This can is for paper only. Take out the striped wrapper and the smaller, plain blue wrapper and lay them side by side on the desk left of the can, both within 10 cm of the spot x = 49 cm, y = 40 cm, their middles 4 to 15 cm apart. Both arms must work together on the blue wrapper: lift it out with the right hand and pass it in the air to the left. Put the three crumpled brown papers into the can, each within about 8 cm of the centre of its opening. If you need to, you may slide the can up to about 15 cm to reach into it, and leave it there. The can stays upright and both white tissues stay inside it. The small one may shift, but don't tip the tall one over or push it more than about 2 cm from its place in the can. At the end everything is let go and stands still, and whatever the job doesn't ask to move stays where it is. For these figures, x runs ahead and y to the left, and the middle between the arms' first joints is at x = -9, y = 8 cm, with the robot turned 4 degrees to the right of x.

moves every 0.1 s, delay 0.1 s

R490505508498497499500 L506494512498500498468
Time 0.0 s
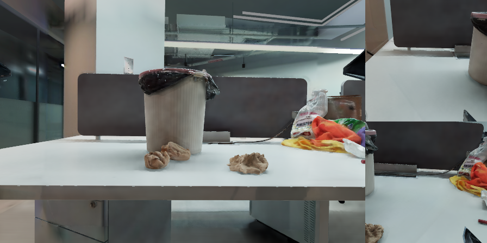C501 R567483328498501600600498502088 L415485332499502600600492501082

R480510516496493498500 L513489525495500497468
R476508520497492498500 L514478531497499496481
R486498513501496499500 L507477519502498497500
R486496513502496499500 L507481520501498497500
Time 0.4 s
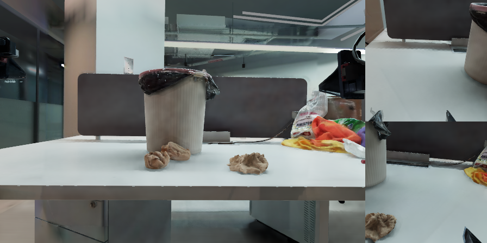C501 R560488333489508599599497511088 L420482340500509600599489501057

R482501517500494498500 L511484527497499496500
R476503521498492498500 L514481532497500495500
R484494514502494499500 L508487520499499496500
R484494514502494499500 L508486520499499496500
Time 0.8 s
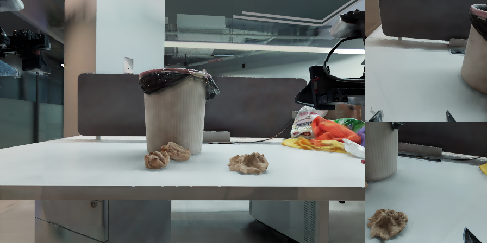C501 R553492339481514597598496520088 L424478350501514599599485502057

R479501518500493498500 L511485527496499496500
R474505521498491498500 L515483532495500496500
R483498514501494499500 L509491519497500497500
R483497514501494500500 L508492518496500497500
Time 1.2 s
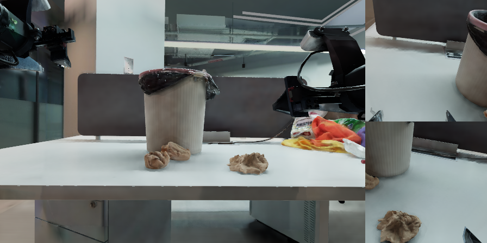C501 R546495345473519594596495529088 L429474359501519598598481502057

R479502518499493499500 L512488525495499496500
R474506521497491498500 L516484531495500495500
R483501513499494499500 L509492519496499497500
R483502513499494499500 L509493519496499497500
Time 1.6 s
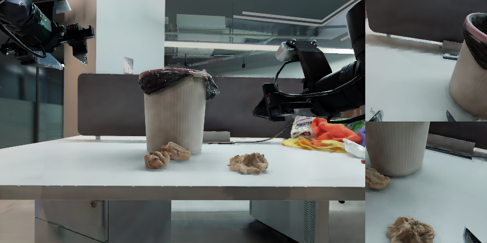C501 R538498352465524590593494537088 L433470370502526597597477504057

R478505518498492499500 L512489526495500497500
R473508521497490498500 L515485531494500496500
R483503512499494499500 L510491518496500497500
R483505512498494499500 L511494518495500497500
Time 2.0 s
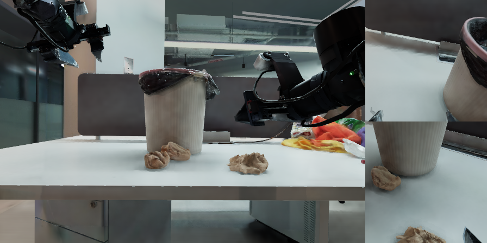C501 R531500357458528586589495545088 L437466378503531595596474506057

R479508517496492498500 L513492526494500496500
R474511520495490497500 L516488532494501495500
R483507511497494498500 L511493518496501497500
R483508510497494498500 L511495518496501497500
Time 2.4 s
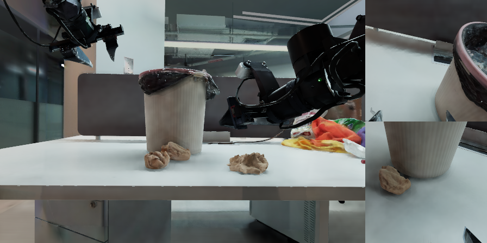C501 R523504364451534580584495554088 L442463389505538592595470507057

R478509516496492498500 L514493526495500497500
R473511519495490498500 L516491532494500496500
R483508511497493499500 L511496518495500497500
R483509510497493499500 L510498518495500497500
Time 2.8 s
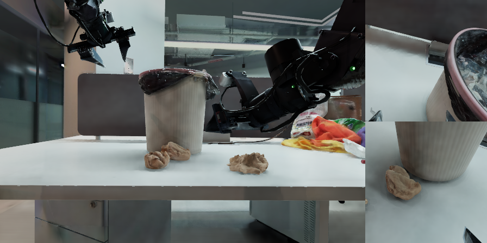C501 R516508370445539574579497561088 L446461398506543590594467509057

R478509516496492498500 L514496526495501496500
R476510517495491498500 L516496530495501496500
R483508510496494498500 L511499519495501497500
R486507507497495498500 L509499514496500498500
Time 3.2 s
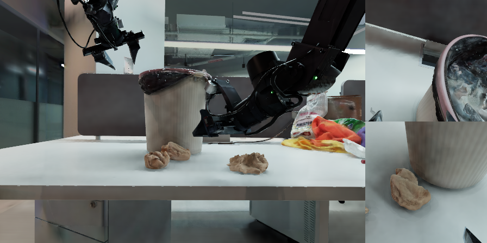C501 R510511376439543567574499568088 L451460409508548587593464511057

R486506508498495499500 L508497515497500498500
R487505508498495499500 L508498514497500498500
R489505506498495499500 L507500511497500498500
R490503505498496499500 L506499509497500498500
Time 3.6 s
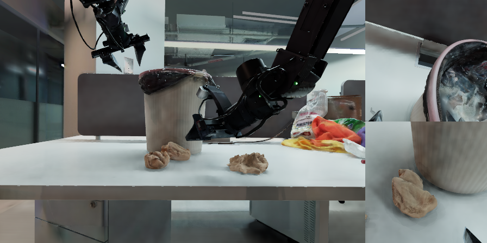C501 R505514379437546562570500572088 L454460415509551586592462513057

R492502504499497499500 L505498507
R493502503499497500500 L504498505498501499500
R493501503499497500500 L504498505
R493501503499497500500 L504499506499500499500
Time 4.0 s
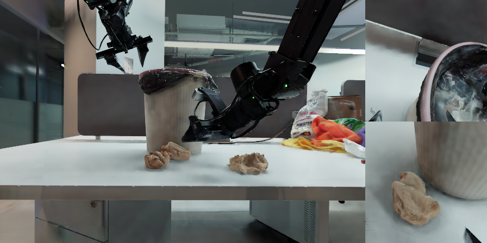C501 R503515381435548559568501573088 L455459417510553584592462513057

R493501504499497499500 L503499506499500499500
R495501502 L502499503
R497500499 L501498500
R498499499 L500497499
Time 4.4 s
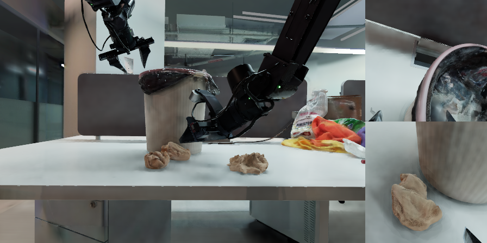C501 R502515382435549558567501575088 L456460419510554584591462514057

R498498499 L500497500
R498498499 L500498500
R498498499 L500498500
R498498500 L500498500
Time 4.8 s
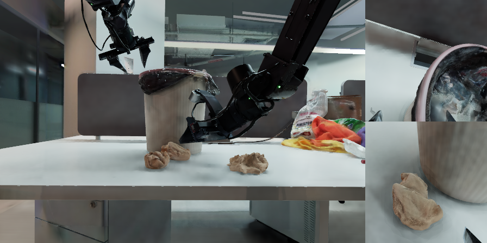C501 R502515381434549557566501575088 L456460419510554584591461513057

R499498500
hold
hold
hold
